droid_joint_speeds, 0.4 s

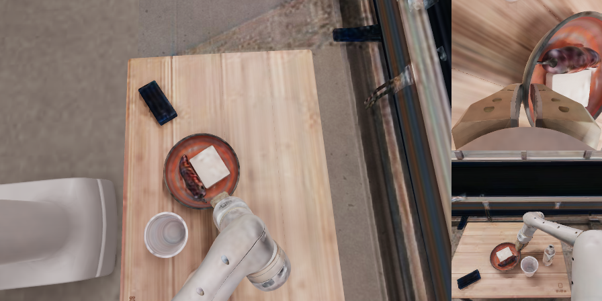R joints -10 62 57 64 -22 71 8, 582 15 69, -20 37 -91, -41 81 42, 9. Camera 589 -23 810, 3 23 -97, 99 -10 0

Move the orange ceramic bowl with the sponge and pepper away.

[0.00, 0.00, 0.00, 0.00, 0.00, 0.00, 0.00, 1.00]
